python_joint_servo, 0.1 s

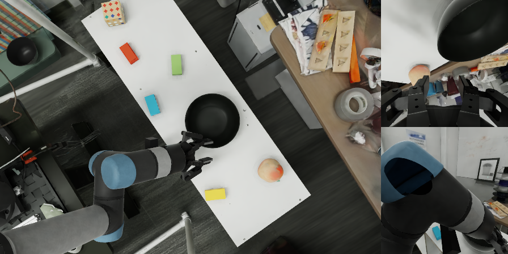R joints -212 -53 124 -210 -81 -170, 631 -185 148, 72 -25 -65, 51 83 23, 42. Camera 607 -137 1026, 2 4 -100, 86 -50 0
arm.servo_j([-3.693, -0.925, 2.162, -3.658, -1.412, -2.967])
arm.gripper.move(0.042)

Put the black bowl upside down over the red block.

arm.servo_j([-3.691, -0.858, 2.148, -3.711, -1.413, -2.965])
